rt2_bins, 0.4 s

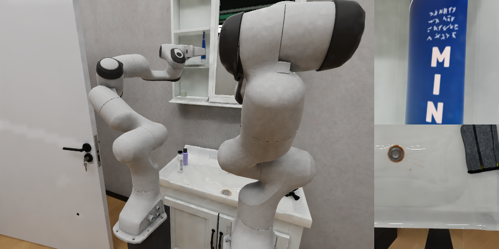R 329 -207 297, -1 2 -100, 2 -100 -2, 62. L 625 204 713, 77 -63 1, -63 -77 -1, 33. Camera -506 -207 567, 88 40 -26, 42 -91 0

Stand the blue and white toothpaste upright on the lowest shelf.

0 134 162 112 141 112 160 34 98 143 127 128 129 144 162
